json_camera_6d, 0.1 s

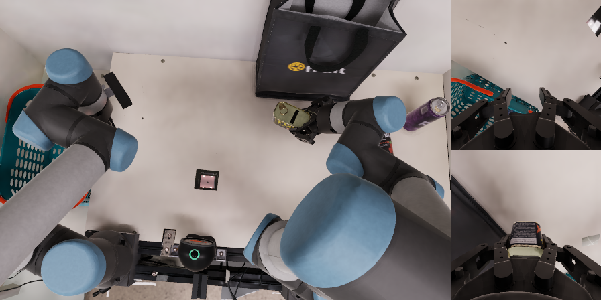R 207 -79 940, -45 -2 89, -47 86 -22, 49. L -312 -55 910, -3 37 93, 56 78 -29, 49. Camera 1019, 0 -22 -98
{"right": {"position": [0.207, -0.079, 0.940], "rotation": [0.760, 0.516, 0.394, -0.468, 0.856, -0.220], "gripper": 0.049}, "left": {"position": [-0.312, -0.055, 0.910], "rotation": [0.831, -0.506, 0.231, 0.556, 0.778, -0.293], "gripper": 0.049}}

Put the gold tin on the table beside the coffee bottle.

{"right": {"position": [0.318, -0.067, 0.928], "rotation": [0.696, 0.633, 0.340, -0.607, 0.771, -0.192], "gripper": 0.009}, "left": {"position": [-0.395, -0.013, 0.910], "rotation": [0.537, -0.772, 0.339, 0.837, 0.537, -0.104], "gripper": 0.049}}
